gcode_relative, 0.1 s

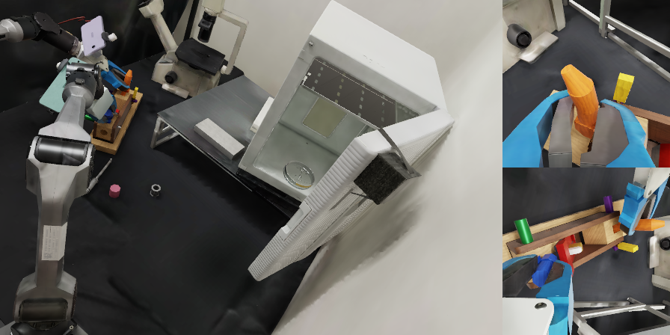R 474 81 125, 57 31 -76, 76 17 63, 21. L 656 176 106, 67 -54 -50, -64 -77 -2, 22. Camera -174 -509 867, 74 13 -66, 47 -80 37

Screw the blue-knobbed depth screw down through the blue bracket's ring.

T1 G91 G1 X0.2 Y-0.1 Z-0.3 A3.9 B2.4 C-5.4 S8.7
T2 G91 G1 X0.0 Y0.0 Z0.0 A0.0 B0.0 C0.0 S6.0
